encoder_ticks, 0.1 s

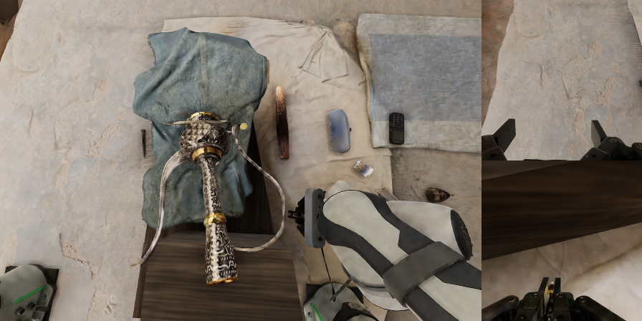R joints 8 -13 9 -173 71 151 -137, 267 -339 69, 1 47 -88, 100 -3 0, 10. L joints 4 -64 7 -162 2 125 7, 345 528 381, 46 -1 -89, 0 -100 1, 88. Camera 297 -196 685, 20 3 -98, 5 -100 -2
2143,1905,2149,82,2853,3764,492,10,2090,1317,2123,200,2073,3465,2123,88

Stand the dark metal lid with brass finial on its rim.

2139,1896,2150,80,2851,3760,494,0,2090,1317,2123,200,2073,3465,2123,88
